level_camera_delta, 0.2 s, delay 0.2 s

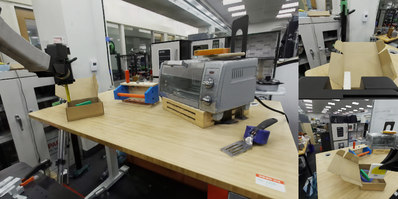R -411 111 778, -41 17 90, 91 -1 41, 11. Camera 289, -2 27 96, 100 6 0

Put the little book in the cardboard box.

R498557503497500501489
